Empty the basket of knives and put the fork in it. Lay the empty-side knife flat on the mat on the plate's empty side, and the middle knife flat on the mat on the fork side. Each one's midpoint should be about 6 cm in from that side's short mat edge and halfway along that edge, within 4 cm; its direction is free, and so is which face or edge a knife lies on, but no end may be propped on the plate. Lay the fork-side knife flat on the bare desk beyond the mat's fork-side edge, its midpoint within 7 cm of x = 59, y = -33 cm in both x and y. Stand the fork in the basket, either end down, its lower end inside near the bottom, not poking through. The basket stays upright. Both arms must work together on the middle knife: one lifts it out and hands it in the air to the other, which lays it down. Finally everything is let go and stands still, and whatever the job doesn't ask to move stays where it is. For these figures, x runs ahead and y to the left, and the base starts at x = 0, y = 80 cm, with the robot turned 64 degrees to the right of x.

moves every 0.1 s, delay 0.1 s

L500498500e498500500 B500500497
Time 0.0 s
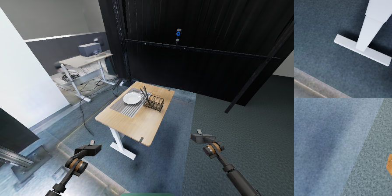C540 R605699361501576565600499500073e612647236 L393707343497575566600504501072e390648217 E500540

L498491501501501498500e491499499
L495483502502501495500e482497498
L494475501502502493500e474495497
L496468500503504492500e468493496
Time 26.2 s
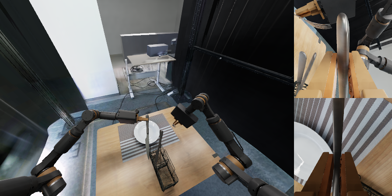C540 R549647352468594512569532435005e602624287 L503614335599517502516411457007e391632276 E500540

R478477476495507508496e505498502
R479477473495507507496e505498501
R480477469494507506496e505498502
R481478465493506506496e505498502
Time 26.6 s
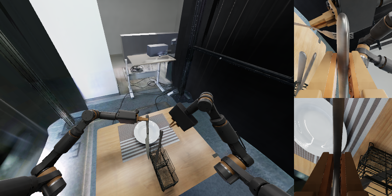C540 R539636338458590508555532423005e604623288 L503614335599517502516411457007e391632276 E500540

R484479463493505505496e506498501
R486481460492505504496e506498502
R489484459491505503496e506498501
R492487458491504502496e505498501
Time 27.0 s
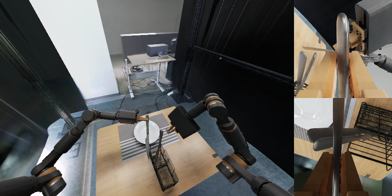C540 R533628323453588501546526415005e606622289 L503614335599517502516411457007e391632276 E500540

R495489458492504501496e505498501
R497491459492503500496e505498501
R500493460492503499496e504497502
R502495463493503498496e504498502
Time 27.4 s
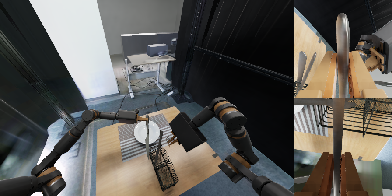C540 R526621302451587493539514409005e603619285 L498612333599517500515411457007e385630276 E500540

R504496467494502497496e503498502
R505497470495501497496e502498502
R504499475496501498496e503499501
R504499480497501498496e503499500
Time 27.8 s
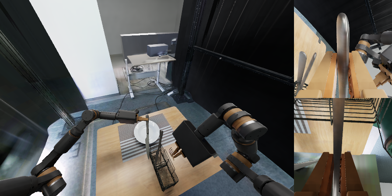C540 R527620288454588486536504407005e604618286 L498612333599517500515411457007e385630276 E500540

R504500486497501498496e501499501
R502500492e501500500
R501500497e501500500
hold
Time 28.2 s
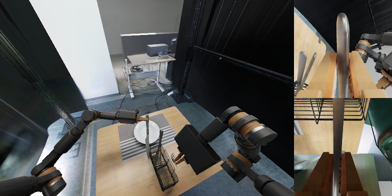C540 R528619283456588484535500406005e605618286 L498612333599517500515411457007e385630276 E500540

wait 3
L499506503499499503495e501499502
L497524510495498509495e503497505
L493545519490497516495e506494510
L485561526487494523495e509491514
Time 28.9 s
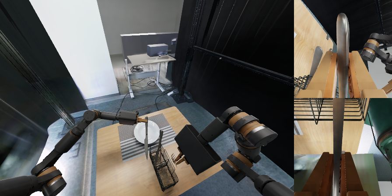C540 R529619282456588484535500406005e605618286 L496621336596527501526411463007e386630277 E500540

L475569531484491529495e511489516
L464572532482487532495e513487518
L453567531483484533495e512486517
L445559526484482533495e512486517
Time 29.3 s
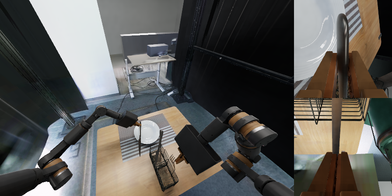C540 R529619282456588484535500406000e605618286 L482652349574568503568427494007e390625284 E500540

L443546522486481530495e511486515
L447532517489482526495e510488513
L459519512493486520495e508490510
L476509506497492511495e504494505
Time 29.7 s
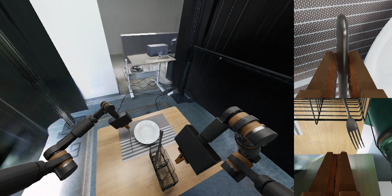C540 R529619282456588484535500406000e605618286 L458671358536593502589464528007e395620290 E500540

L492502503499497503495e501498502
hold
hold
hold
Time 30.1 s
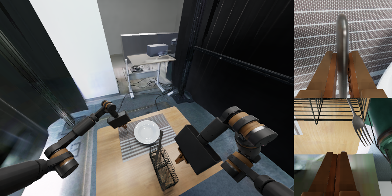C540 R529619282456588484535500406000e605618286 L454672359530595502590471532007e395618291 E500540

hold
R497504496502498500540 L499505499
R495507492504497501540 L498511498
R495508490504496501534 L498513498
R496507492503496501523e486514487 L498510499
R496507492503497501511e484515485 L498508499
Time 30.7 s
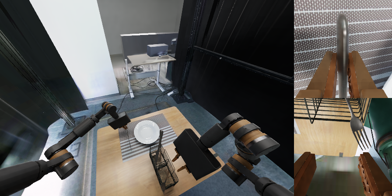C540 R527623279457589486539505408041e603621283 L455676359531595502590470532007e395619290 E500540

R494507490503497501500 L499508499
R495508491504496501500 L499509498
R495508491504496501500 L498508498
R495509490504496501500e494510488 L498508499
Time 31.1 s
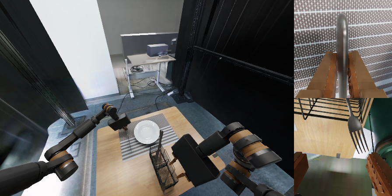C540 R525625276456589489543511411042e600625279 L454679358531595502590470532007e395620289 E500540

R496507492504496501500e494509489 L499506500
R495506491503497501500 L499503500500501500530
R495508490503497501500 L500501500500501500530
R496508490504496501500 L500500500500500501522
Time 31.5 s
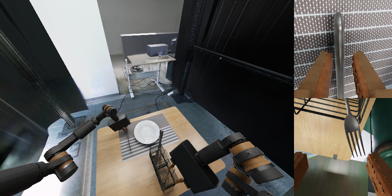C540 R523629272455589492548517414042e599628275 L454681358531595502590470532025e395621289 E500540

R496507492504496500500 L500500500500500500510
R496507493503497500500
R497506493503497501500
R498504494502498501500
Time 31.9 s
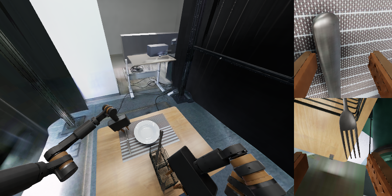C540 R521632269454589495552522417042e599630272 L454681358530595502590471531036e395621289 E500540

R498504495501498500500 L500497500
R497504495502498500500 L500495500
R497504496502498501500 L500495500
R498504496502498501500 L500496500
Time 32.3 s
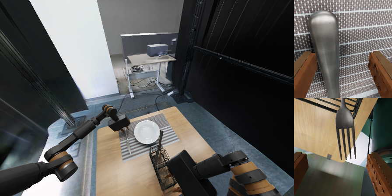C540 R520634267454589496554524420042e600631271 L454680358530595502590471531036e395621289 E500540

R499504496 L500496500
R498503496501498500500 L500496500
R498502497 L500497500
R499502498501499500500 L500497500
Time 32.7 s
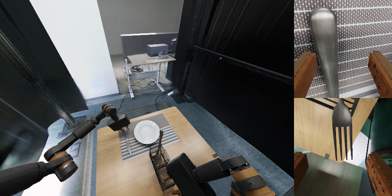C540 R519635265453588497556526421042e601632269 L454679358530595502590471531036e395621289 E500540

R499502497502499500500 L500497500
R499502498 L500498500
R499502498501499500500 L500498500
R499502498 L500498500
